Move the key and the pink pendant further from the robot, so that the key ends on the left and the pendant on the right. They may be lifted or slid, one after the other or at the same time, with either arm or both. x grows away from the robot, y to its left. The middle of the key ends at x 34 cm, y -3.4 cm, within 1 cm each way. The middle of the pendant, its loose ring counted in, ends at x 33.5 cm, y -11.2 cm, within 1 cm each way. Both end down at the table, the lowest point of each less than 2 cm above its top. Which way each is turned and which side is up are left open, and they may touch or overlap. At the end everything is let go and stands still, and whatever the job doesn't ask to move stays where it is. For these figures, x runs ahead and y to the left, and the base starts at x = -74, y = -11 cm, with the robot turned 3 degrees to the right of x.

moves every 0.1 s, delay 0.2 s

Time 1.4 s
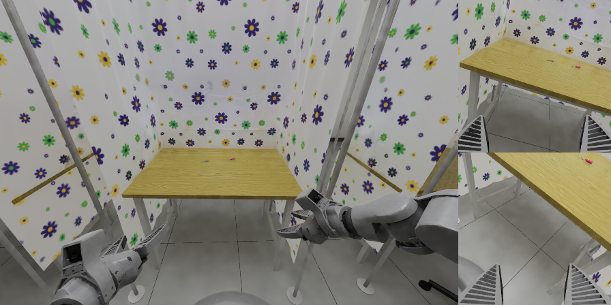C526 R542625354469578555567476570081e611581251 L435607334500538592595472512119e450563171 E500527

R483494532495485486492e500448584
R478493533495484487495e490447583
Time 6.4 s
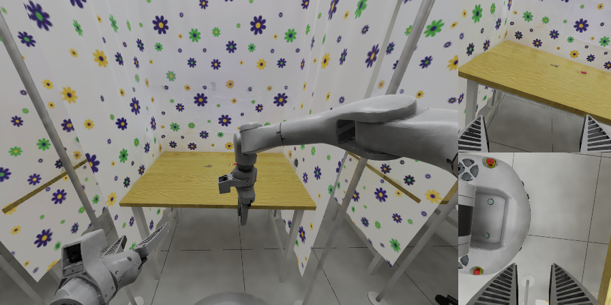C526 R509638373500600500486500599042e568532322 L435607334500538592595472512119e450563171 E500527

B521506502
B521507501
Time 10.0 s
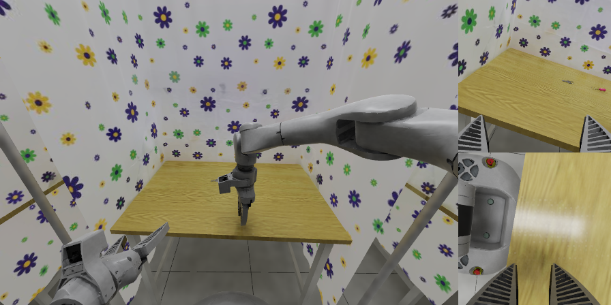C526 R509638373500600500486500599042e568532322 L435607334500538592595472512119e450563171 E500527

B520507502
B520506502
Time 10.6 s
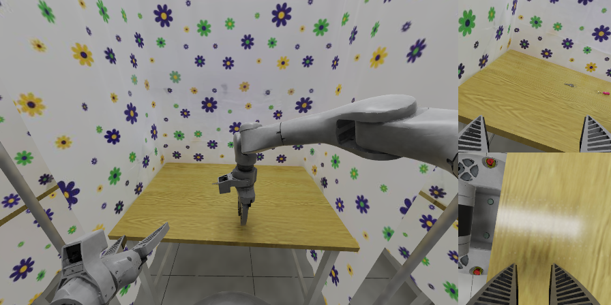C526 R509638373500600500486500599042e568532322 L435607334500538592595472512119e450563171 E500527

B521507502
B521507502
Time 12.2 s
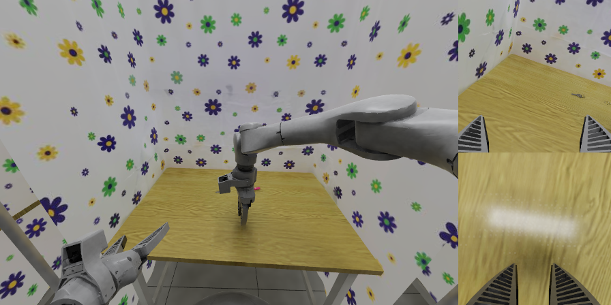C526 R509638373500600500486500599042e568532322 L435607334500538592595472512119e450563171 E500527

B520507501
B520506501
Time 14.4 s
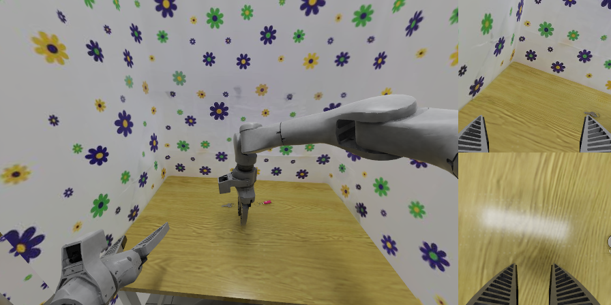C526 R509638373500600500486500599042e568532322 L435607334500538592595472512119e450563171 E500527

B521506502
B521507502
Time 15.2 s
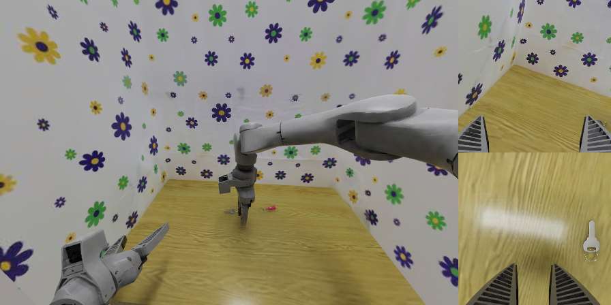C526 R509638373500600500486500599042e568532322 L435607334500538592595472512119e450563171 E500527

B520506501
B521507501
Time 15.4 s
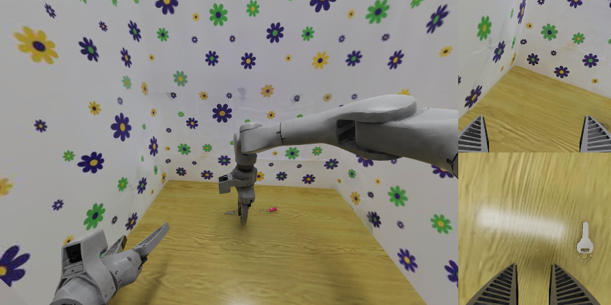C526 R509638373500600500486500599042e568532322 L435607334500538592595472512119e450563171 E500527

B521507502
B521507502
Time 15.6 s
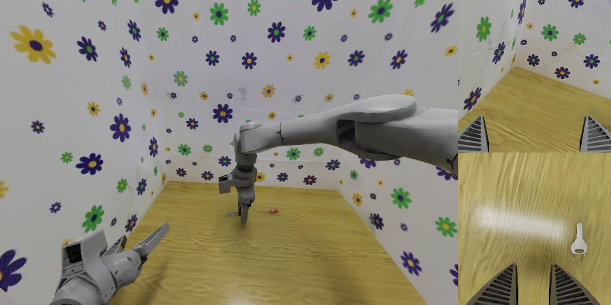C526 R509638373500600500486500599042e568532322 L435607334500538592595472512119e450563171 E500527

B521506502
B521506501
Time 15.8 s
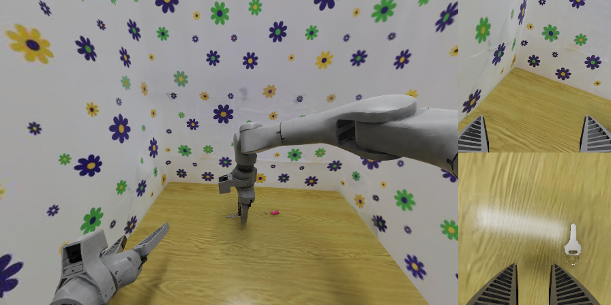C526 R509638373500600500486500599042e568532322 L435607334500538592595472512119e450563171 E500527

B521506501
B521506502
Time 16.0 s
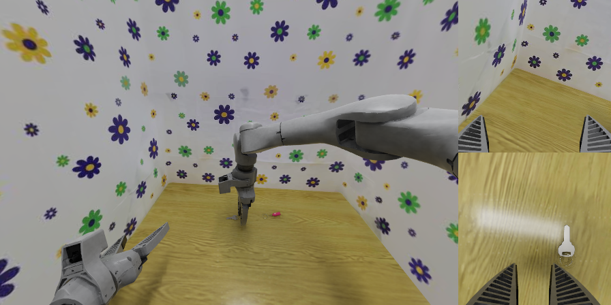C526 R509638373500600500486500599042e568532322 L435607334500538592595472512119e450563171 E500527

B520507502
B520507502
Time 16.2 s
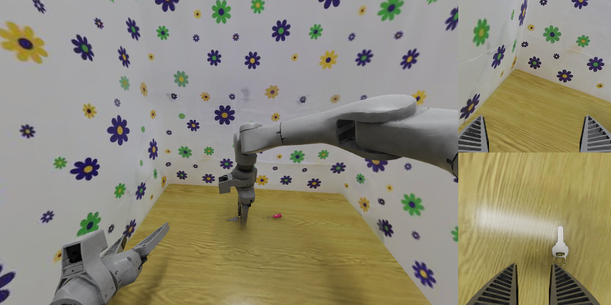C526 R509638373500600500486500599042e568532322 L435607334500538592595472512119e450563171 E500527

B520507502
B516505501
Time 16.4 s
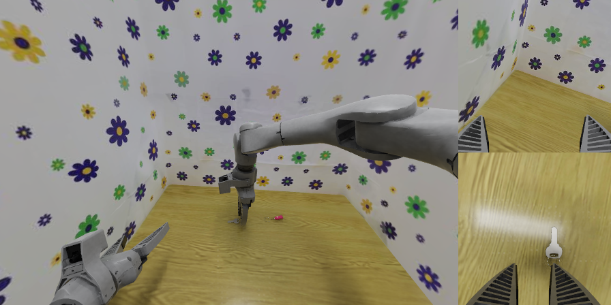C526 R509638373500600500486500599042e568532322 L435607334500538592595472512119e450563171 E500527

B511504500
B507502500
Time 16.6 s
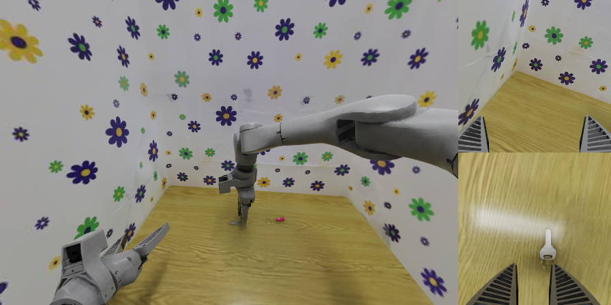C526 R509638373500600500486500599042e568532322 L435607334500538592595472512119e450563171 E500527

hold
hold
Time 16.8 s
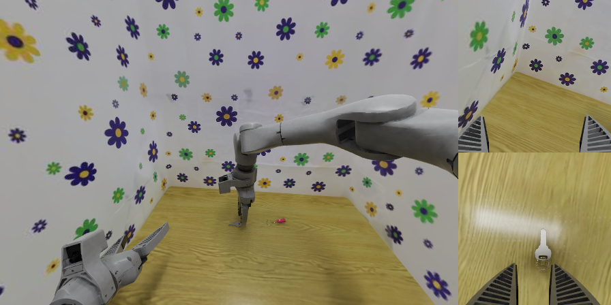C526 R509638373500600500486500599042e568532322 L435607334500538592595472512119e450563171 E500527

hold
hold
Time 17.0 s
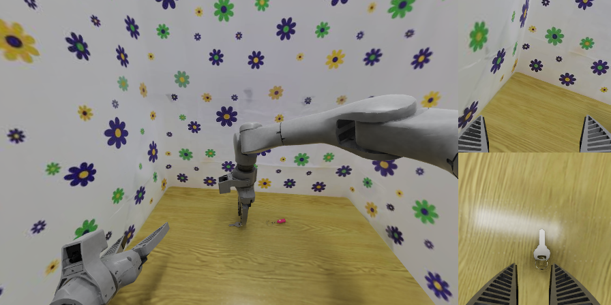C526 R509638374500600501486499599042e568532322 L435607334500538592595472512119e450563171 E500527

hold
R495506503
R491511505
R491513502
R494513499
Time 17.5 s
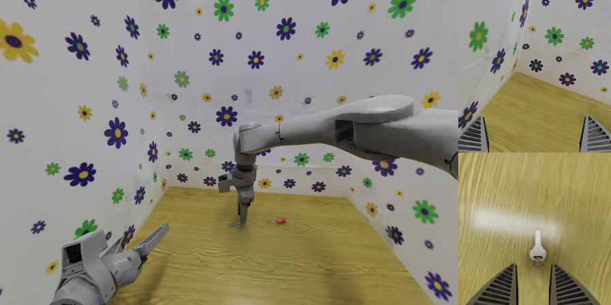C526 R507639376500600501486499599042e566534322 L435607334500538592595472512119e450563171 E500527

R496513499
R497512499
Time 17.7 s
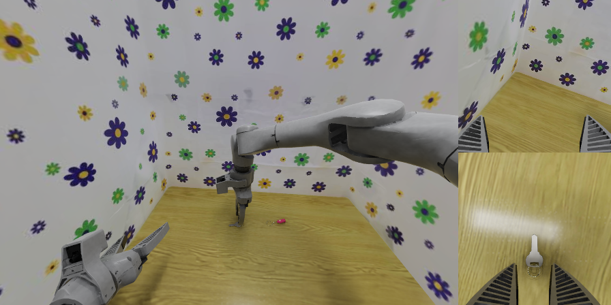C526 R506641376500600501486499599042e564535322 L435607334500538592595472512119e450563171 E500527

R498510498
R499509499
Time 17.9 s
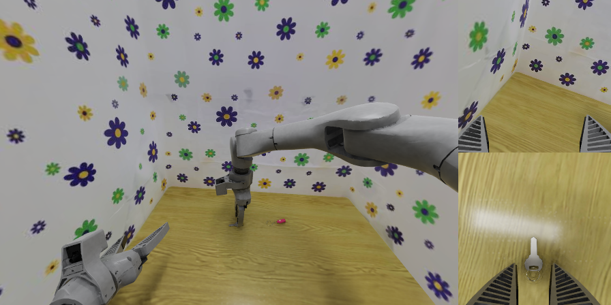C526 R506643376500600501486499599042e564536322 L435607334500538592595472512119e450563171 E500527

R499509499
R498508499
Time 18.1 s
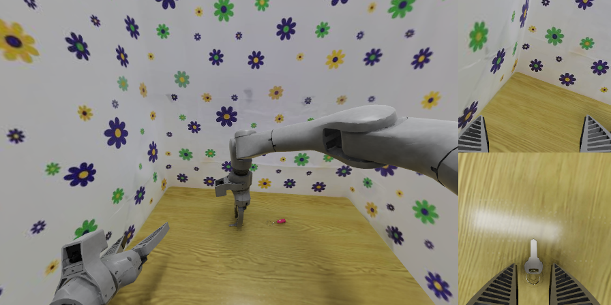C526 R505644376500600500486499599042e563537322 L435607334500538592595472512119e450563171 E500527

R499507499
R500507499
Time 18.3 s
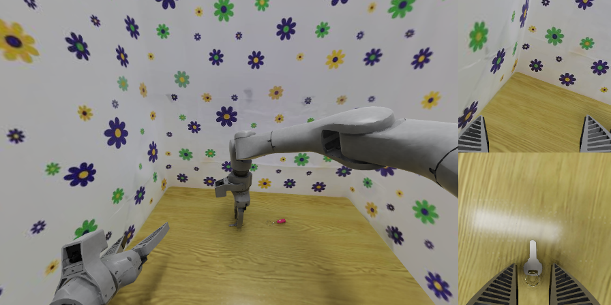C526 R505645376500600500486499599042e562538322 L435607334500538592595472512119e450563171 E500527

R500506498
R500504498
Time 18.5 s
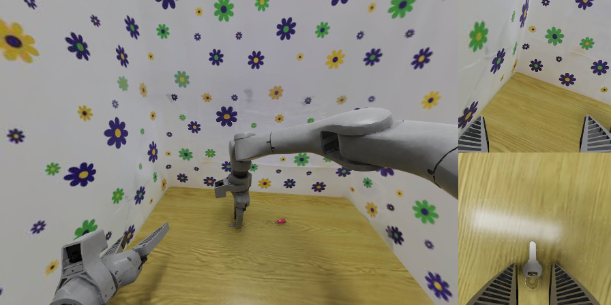C526 R505646376500600500486499599042e562539322 L435607334500538592595472512119e450563171 E500527

R500503498
R500503498
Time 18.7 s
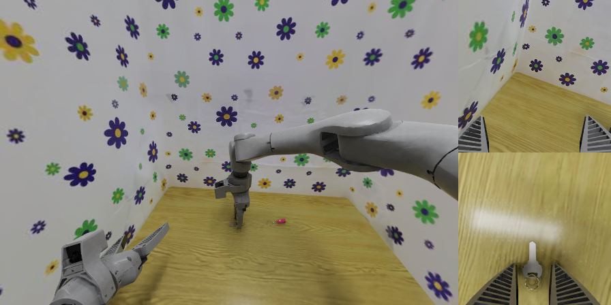C526 R505646376500600501486499599042e562539322 L435607334500538592595472512119e450563171 E500527

R500503498
R500502499
hold
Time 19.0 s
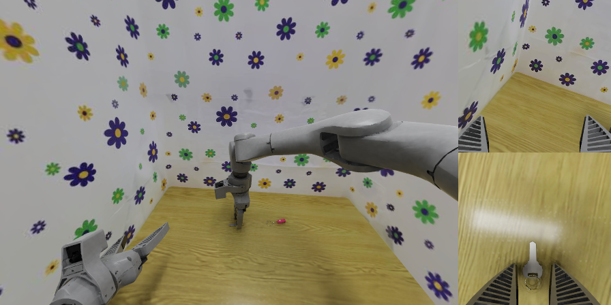C526 R505646376500600500486500599042e562539322 L435607334500538592595472512119e450563171 E500527

hold
hold
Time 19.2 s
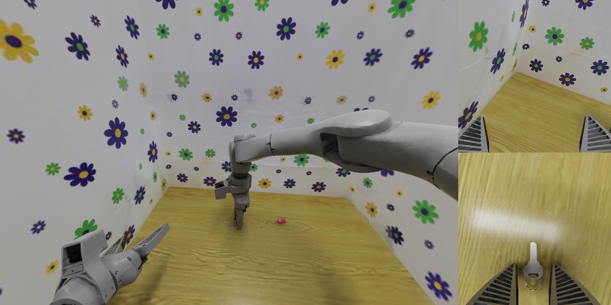C526 R505647376500600500486500599042e562539322 L435607334500538592595472512119e450563171 E500527

hold
R500501500
R500502500
R500502500500501500495
R500502500500501500495
R500501500500500500495
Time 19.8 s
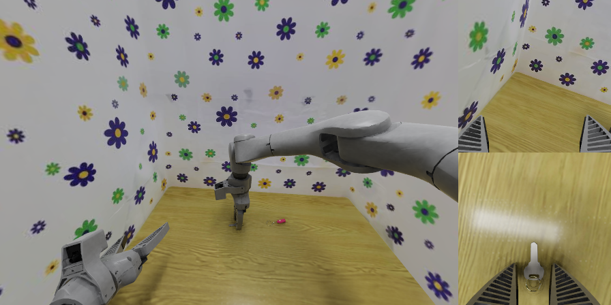C526 R505647376500600500486500599040e562539322 L435607334500538592595472512119e450563171 E500527

R500500501500500500495
R500500500500501500495
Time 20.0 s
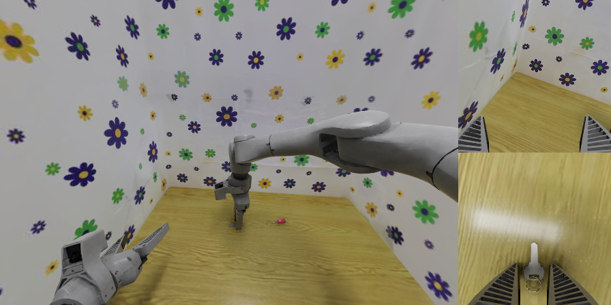C526 R505647376500600500486500599037e562539322 L435607334500538592595472512119e450563171 E500527

R500500500500500500495
R500500500500500500495
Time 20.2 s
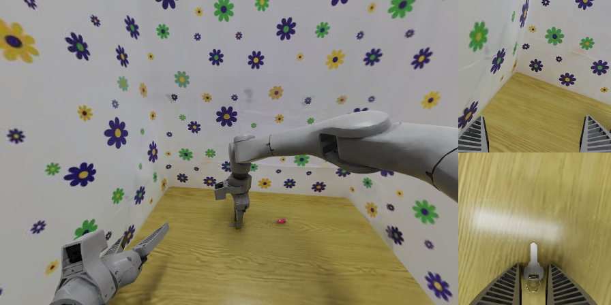C526 R505647376500600500486500599031e562539322 L435607334500538592595472512119e450563171 E500527

R500500500500500500495
R500500500500500500495
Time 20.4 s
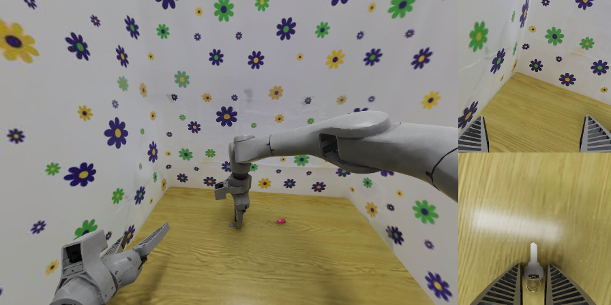C526 R505647376500600500486500599026e562539322 L435607334500538592595472512119e450563171 E500527

R500500500500500500495
R500500500500500500495
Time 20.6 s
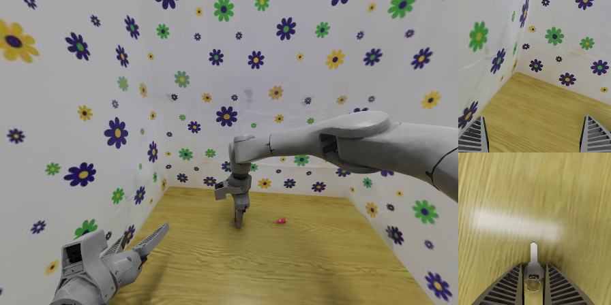C526 R505647376500600500486500599025e562539322 L435607334500538592595472512119e450563171 E500527

R500500500500500500495
R500500500500500500495
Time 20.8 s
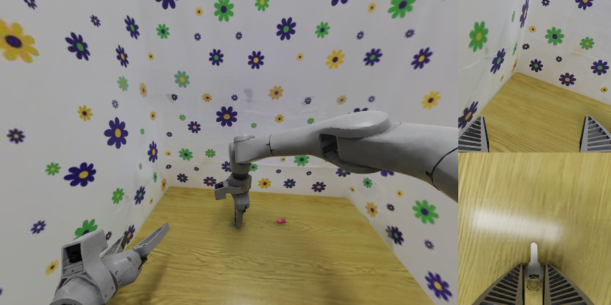C526 R505647376500600500486500599025e562539322 L435607334500538592595472512119e450563171 E500527

R500500500500500500509
hold
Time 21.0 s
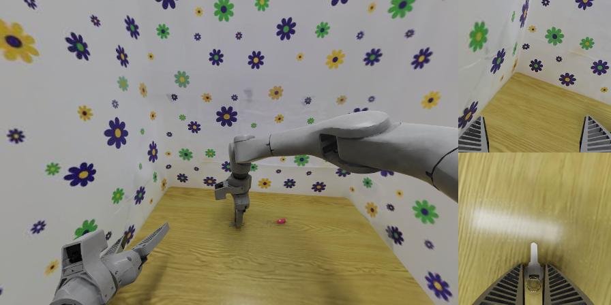C526 R505647376500600500486500599024e562539322 L435607334500538592595472512119e450563171 E500527

hold
hold
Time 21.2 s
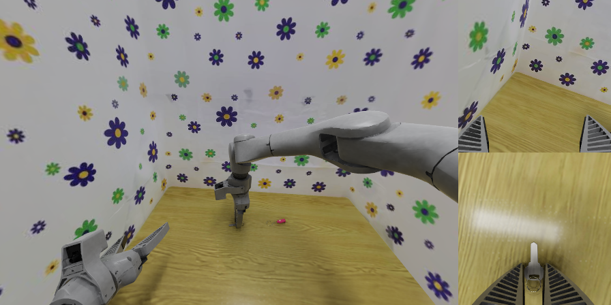C526 R505647376500600500486500599025e562539322 L435607334500538592595472512119e450563171 E500527

R506492508500507504500
R511485515501514507500
R519486523501516508500
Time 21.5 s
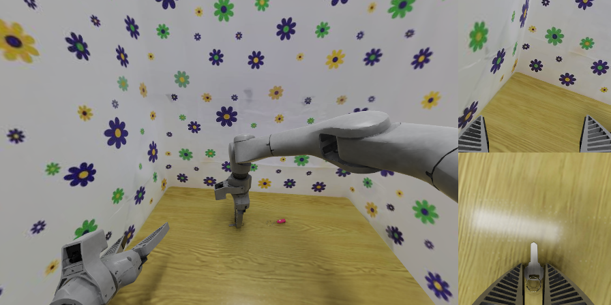C526 R505646377498600500488499599025e564539322 L435607334500538592595472512119e450563171 E500527

R523490526500514507500
R519494522500511506500
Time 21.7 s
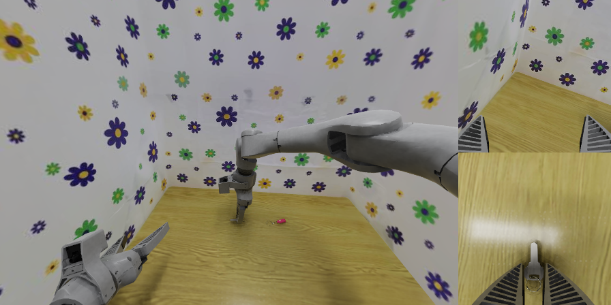C526 R510643383491600502502498600025e569539321 L435607334500538592595472512119e450563171 E500527

R516496522501510506500
R519497526501511507500
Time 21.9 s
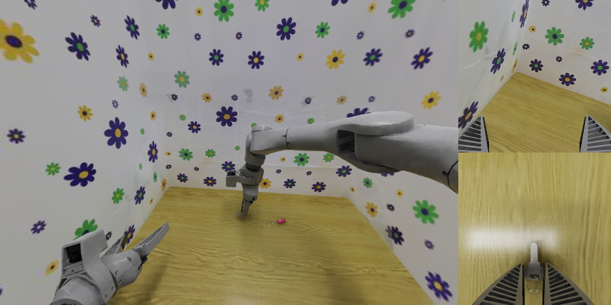C526 R514642387488599504510497599025e571540321 L435607334500538592595472512119e450563171 E500527

R520498526500510506500
R518500524500510506500
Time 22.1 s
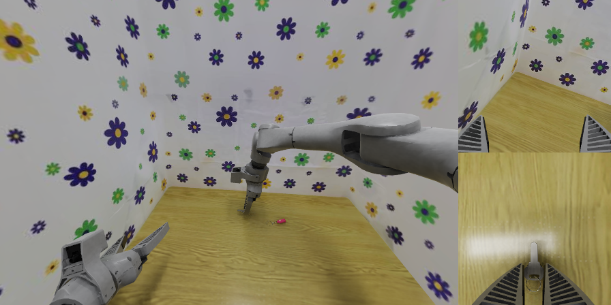C526 R517641392485599505516497599025e573541320 L435607334500538592595472512119e450563171 E500527

R514500520500510506500
R513501517500509505500
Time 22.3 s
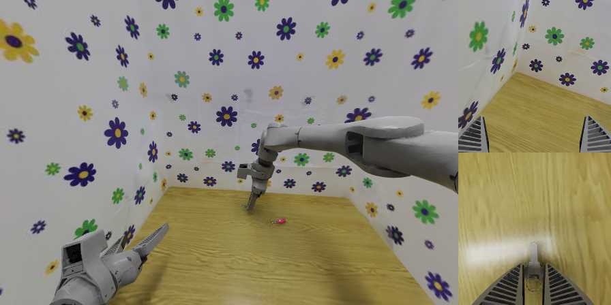C526 R522641398481598507524498597025e574542320 L435607334500538592595472512119e450563171 E500527

R509501514501507505500
R504500508501504503500
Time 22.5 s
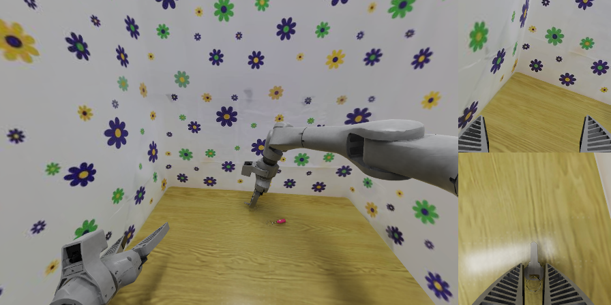C526 R524642400479597508529498596025e574543319 L435607334500538592595472512119e450563171 E500527

R504501506500504503500
R503502507500506504500
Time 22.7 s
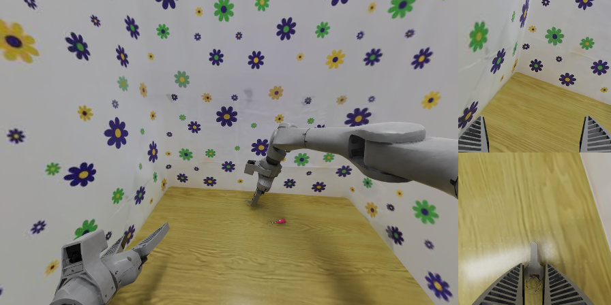C526 R526642403477597510532498595025e574544319 L435607334500538592595472512119e450563171 E500527

R503502507500506504500
R503502505500505504500
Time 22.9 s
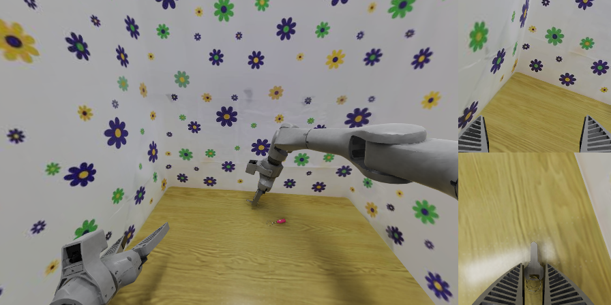C526 R526642404476596511535498594025e575545319 L435607334500538592595472512119e450563171 E500527

R503501505500504503500
R503501504500504503500
